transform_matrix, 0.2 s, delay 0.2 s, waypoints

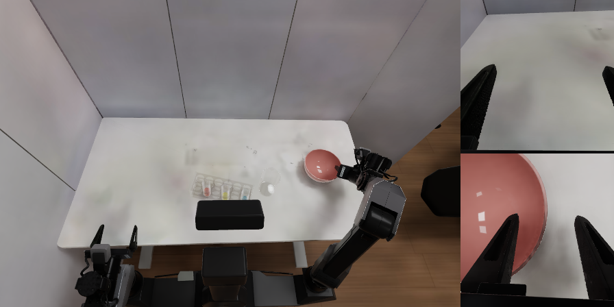R 370 -477 84, 69 1 -72, -18 -97 -19, 49. L 126 332 146, 100 -1 -5, -1 -100 -4, 98. Camera -111 6 965, 53 -3 -84, -2 -100 3
right matrix: 0.697 -0.180 0.694 0.370 -0.258 -0.966 0.009 -0.477 0.669 -0.186 -0.720 0.084; gripper: 0.049
left matrix: 0.049 -0.011 0.999 0.126 -0.044 -0.999 -0.009 0.332 0.998 -0.044 -0.049 0.146; gripper: 0.098

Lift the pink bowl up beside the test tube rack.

right matrix: 0.712 -0.186 0.677 0.388 -0.263 -0.965 0.012 -0.473 0.651 -0.187 -0.736 0.058; gripper: 0.024
